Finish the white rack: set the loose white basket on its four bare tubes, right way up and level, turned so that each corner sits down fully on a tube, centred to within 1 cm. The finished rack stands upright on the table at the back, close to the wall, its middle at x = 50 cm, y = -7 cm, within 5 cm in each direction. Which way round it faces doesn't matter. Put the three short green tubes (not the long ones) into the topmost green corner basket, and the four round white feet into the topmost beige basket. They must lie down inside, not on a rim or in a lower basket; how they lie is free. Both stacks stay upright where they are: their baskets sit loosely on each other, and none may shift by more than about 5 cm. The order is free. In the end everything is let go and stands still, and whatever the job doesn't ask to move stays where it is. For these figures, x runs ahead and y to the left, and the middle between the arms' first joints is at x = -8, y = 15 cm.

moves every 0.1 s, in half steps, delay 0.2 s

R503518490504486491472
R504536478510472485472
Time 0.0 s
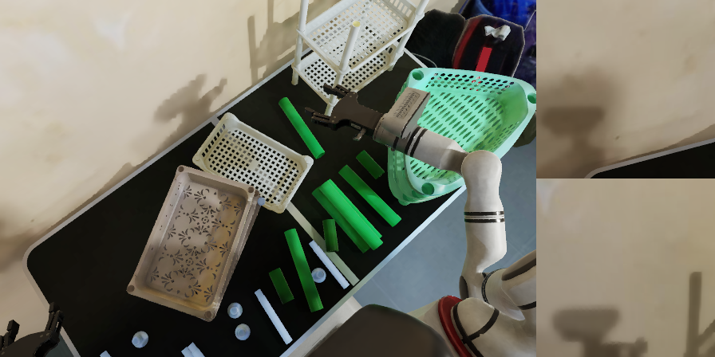C571 R525666351422525557559501581063e594657253 L398666243466558574591502541063e461654168

R505538476510466483483
R503532479508466484500e547474549
R504528482510468483500e540472555
R506526483511468481500
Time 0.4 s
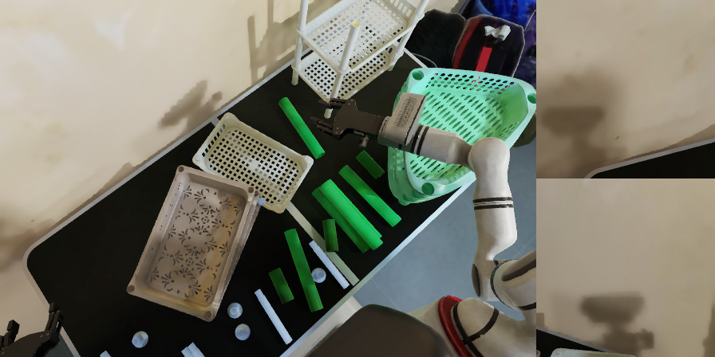C571 R526673347415531542542490590036e599655259 L398666243466558574591502541063e461654168

R503524484509466482500
R502522486510466483500
R502520486510466483500
R502520486511466481500
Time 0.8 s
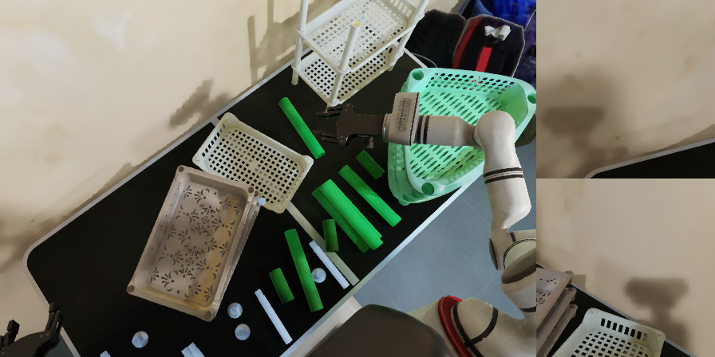C571 R527679343412540524517479596036e605649270 L398666243466558574591502541063e461654168

R502518487511466481500
R502520487510466483500
R503522488511466481500
R503522488511468481500
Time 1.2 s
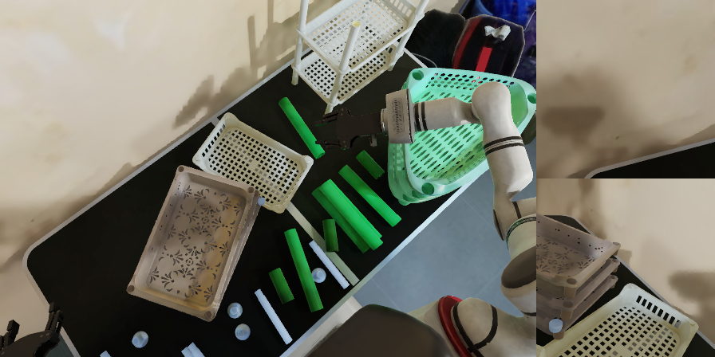C571 R527684340414551506489471595036e605643282 L398666243466558574591502541063e461654168

R503520488511468481500
R503522488510466480500
R503522488511466481500
R502522487510468483500
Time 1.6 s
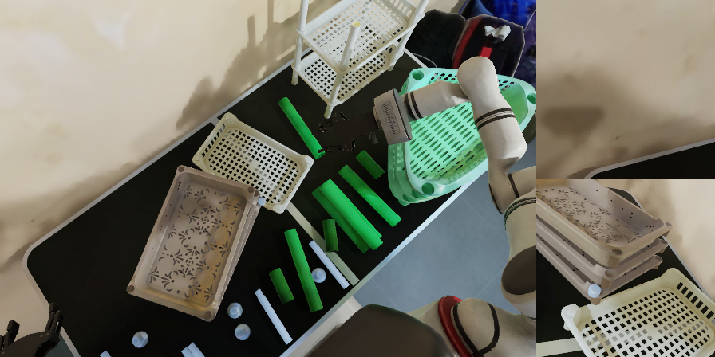C571 R528690336422562490462467586036e602637292 L398666243466558574591502541063e461654168

R502528486510468483500
R502528486511466481500
R500526487510470483500
R498522490508478488500
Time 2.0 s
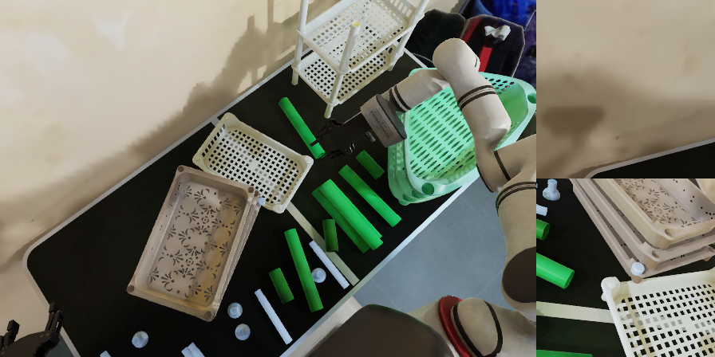C571 R529696333435573478438467571036e595631300 L398666243466558574591502541063e461654168

R498520490504482491500
R498516490503486493500
R495512493503490495500
R496514494503490495500
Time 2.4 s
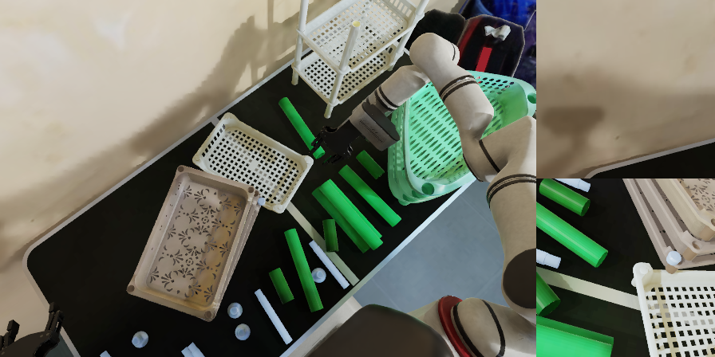C571 R529701331446580472425470559036e590629304 L398666243466558574591502541063e461654168

R495512493503490495500
R493512492503490495500
R494510495504492495500
R496506498
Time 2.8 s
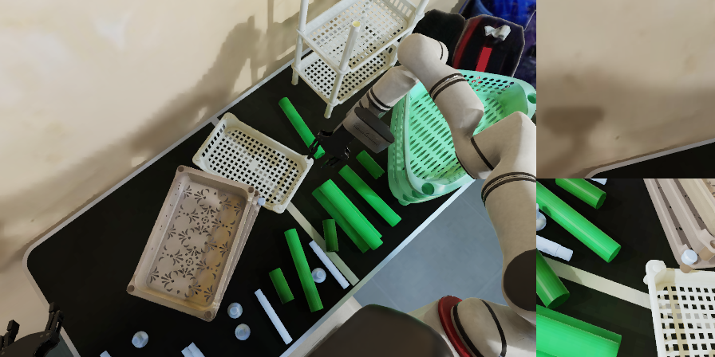C571 R529703330451582471421472554036e587628305 L398666243466558574591502541063e461654168

hold
hold
hold
hold
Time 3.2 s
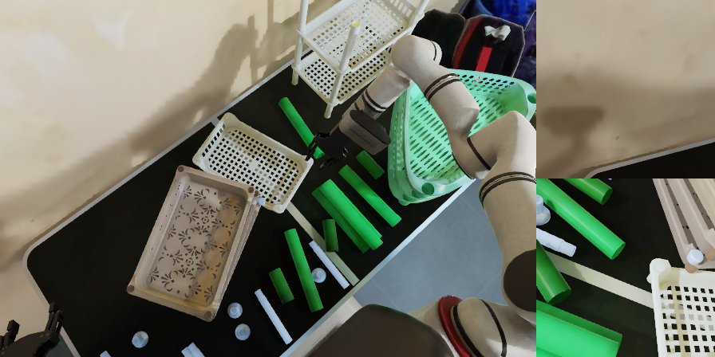C571 R528704329453583471418472550036e585629305 L398666243466558574591502541063e461654168

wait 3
R486524487
R472544475
R469544472
R474536481
R480532486
R484528488
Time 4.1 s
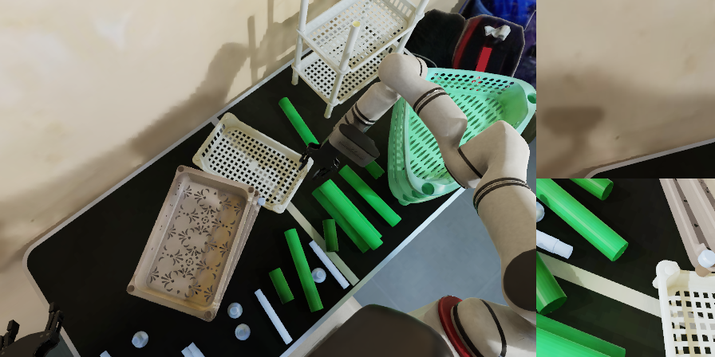C571 R524712325454583471418472550036e584633302 L398666243466558574591502541063e461654168

R482520491
R485514495
R487512496
R489510495
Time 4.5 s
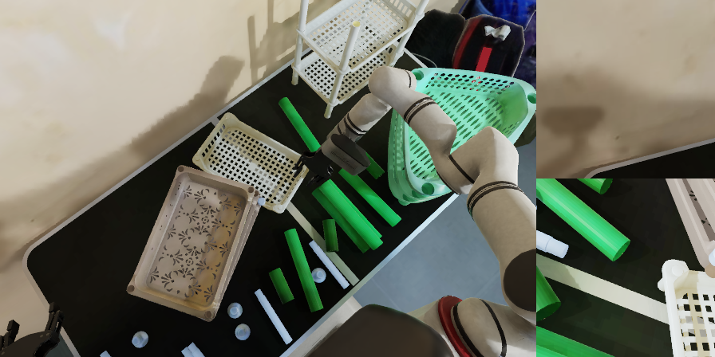C571 R521717323454583470418472551036e581635301 L398666243466558574591502541063e461654168

R489510495
R490510497
R490510497
R492504498
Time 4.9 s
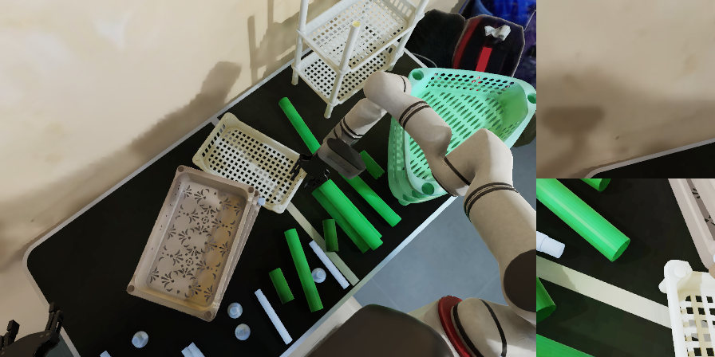C571 R519720322453583470418472550036e580636300 L398666243466558574591502541063e461654168

R496500500
R497498501
R496496500
R496496500
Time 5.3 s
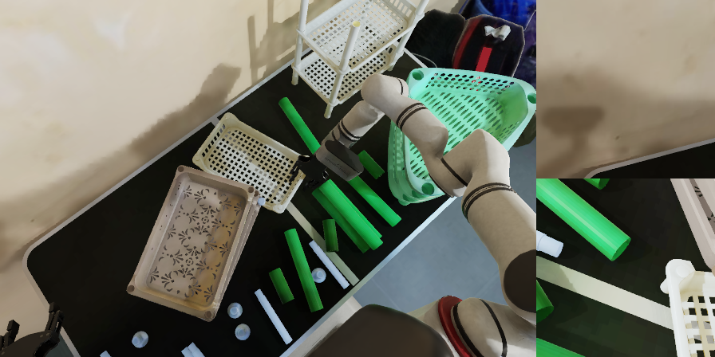C571 R519722322454583470418472550036e579636300 L398666243466558574591502541063e461654168

hold
hold
hold
R500500500498500499465
R500500500498500499465
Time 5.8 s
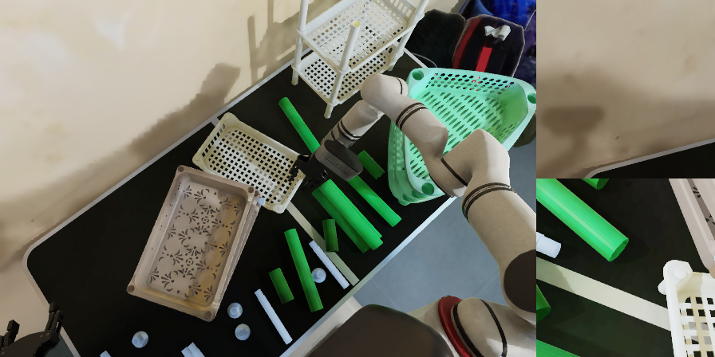C571 R518721322453583471418472550036e579636300 L398666243466558574591502541063e461654168

R497498501499500502479
R496496503501500503492
R496496503502500501492
R496498503502500501492
